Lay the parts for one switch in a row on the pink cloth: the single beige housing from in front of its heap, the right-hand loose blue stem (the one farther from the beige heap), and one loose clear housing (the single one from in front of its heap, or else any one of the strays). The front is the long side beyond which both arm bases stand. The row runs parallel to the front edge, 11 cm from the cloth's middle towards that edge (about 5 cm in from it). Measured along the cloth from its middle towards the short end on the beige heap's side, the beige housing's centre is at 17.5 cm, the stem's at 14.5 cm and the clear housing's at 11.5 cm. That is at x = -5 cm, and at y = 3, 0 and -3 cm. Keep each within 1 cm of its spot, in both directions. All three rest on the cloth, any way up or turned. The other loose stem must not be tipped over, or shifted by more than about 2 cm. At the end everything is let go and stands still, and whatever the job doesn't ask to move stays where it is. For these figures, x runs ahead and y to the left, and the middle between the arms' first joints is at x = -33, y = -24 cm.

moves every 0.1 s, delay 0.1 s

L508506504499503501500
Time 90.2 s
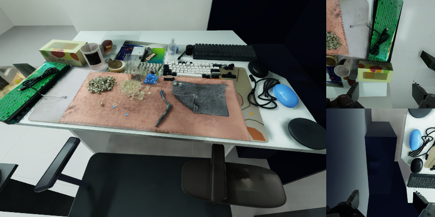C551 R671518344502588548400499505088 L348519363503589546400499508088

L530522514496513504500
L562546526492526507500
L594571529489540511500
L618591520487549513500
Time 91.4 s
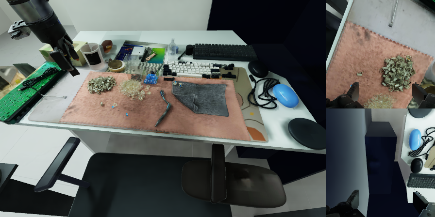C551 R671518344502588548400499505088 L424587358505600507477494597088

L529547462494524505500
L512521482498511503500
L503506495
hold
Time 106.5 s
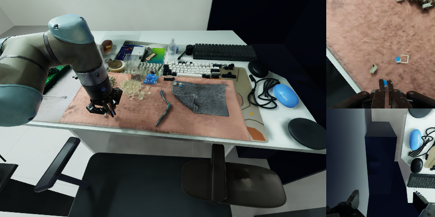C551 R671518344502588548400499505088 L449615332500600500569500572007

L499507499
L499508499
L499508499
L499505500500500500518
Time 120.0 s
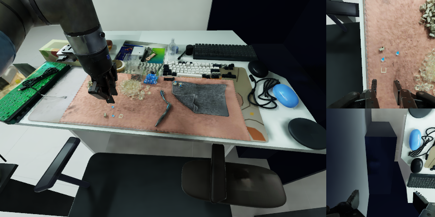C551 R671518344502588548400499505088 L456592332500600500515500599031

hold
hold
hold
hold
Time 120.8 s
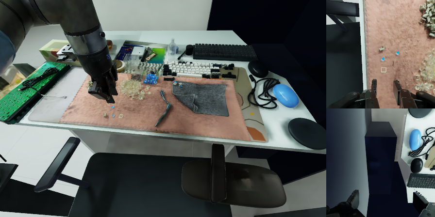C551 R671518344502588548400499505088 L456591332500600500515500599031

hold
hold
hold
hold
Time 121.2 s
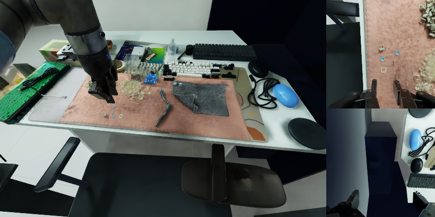C551 R671518344502588548400499505088 L456591332500600500515500599031

done
